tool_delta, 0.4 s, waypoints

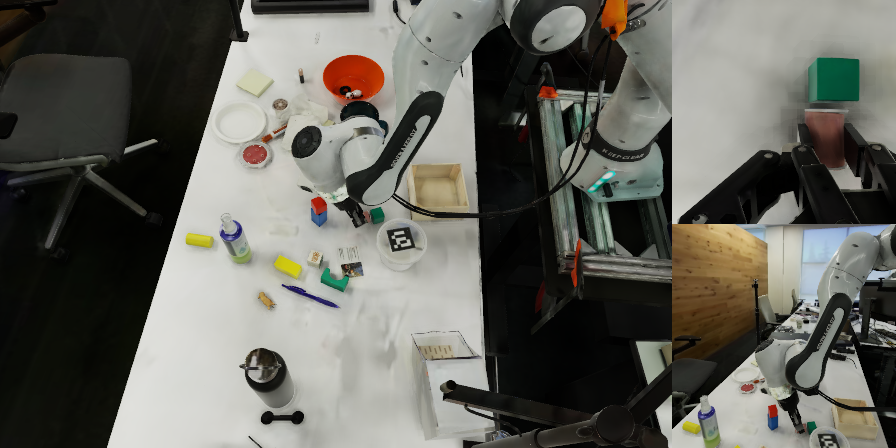R 68 1033 577, 35 94 6, 34 -7 -94, 28. Camera 1056, 1 88 47, 100 -1 0

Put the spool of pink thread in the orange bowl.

R503497470500500501472
